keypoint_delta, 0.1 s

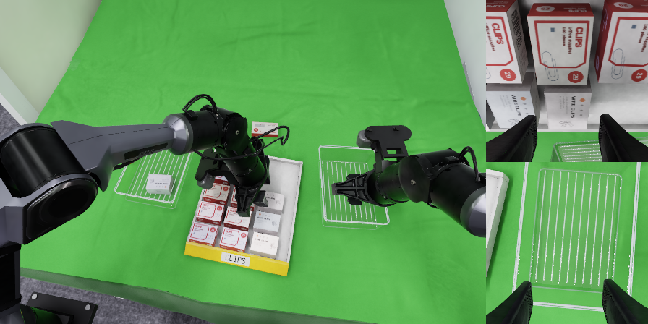R 232 563 280, -4 93 37, 100 2 5, 50. L 39 620 301, 33 94 -7, 21 0 98, 44. Camera 689, 0 85 52, 100 0 0

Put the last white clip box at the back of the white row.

R500500500504500500495500500 L466481521495499507500504516
